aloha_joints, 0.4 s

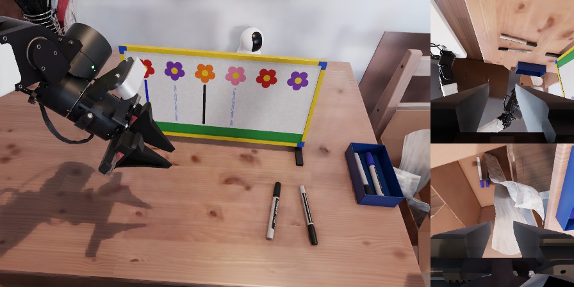R joints -31 116 88 -43 -5 -16, 400 -521 79, 33 -7 -94, 25 97 1, 33. L joints -20 94 82 -62 47 60, 286 72 219, -7 -76 -65, 99 2 -13, 33. Camera 2 -11 586, 65 1 -76, 5 -100 3
[-0.343, 1.640, 1.438, -1.089, 0.826, 1.054, 0.38, -0.546, 2.016, 1.538, -0.746, -0.082, -0.277, 0.37]

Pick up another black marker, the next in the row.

[-0.353, 1.651, 1.450, -1.097, 0.819, 1.061, 0.39, -0.441, 1.865, 1.348, -0.657, -0.047, -0.177, 0.38]
